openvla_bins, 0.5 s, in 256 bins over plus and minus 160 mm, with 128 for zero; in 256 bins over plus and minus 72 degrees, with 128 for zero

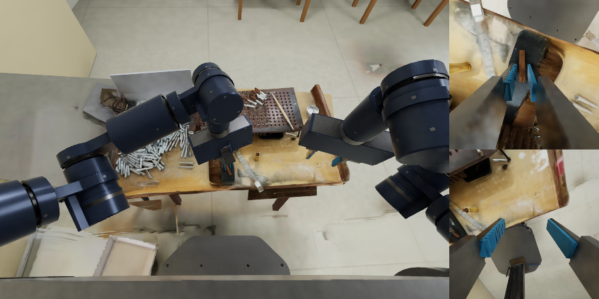R 250 23 551, 5 35 94, 95 28 -16, 60. L 7 49 655, 13 61 78, -92 37 -14, 15. Base. Head 0 60. Camera 629, 0 -50 -87

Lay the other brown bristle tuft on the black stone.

127 129 128 128 128 128 165 118 116 95 129 127 128 166 128 128 128 128 128
